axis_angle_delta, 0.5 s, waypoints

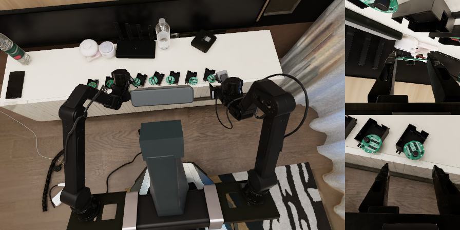R 422 -254 246, 79 15 -59, 18 -98 0, 54. L 519 197 219, 79 20 -58, -42 86 -28, 43. Camera 33 -22 1073, 30 -1 -95, -9 -100 -1

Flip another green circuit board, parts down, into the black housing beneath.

right rotation: 0.19 -0.98 -0.11 0.1; gripper: 5.4
left position: 0.4 0.1 0.7; rotation: -0.94 -0.25 0.23 32.5; gripper: 3.2
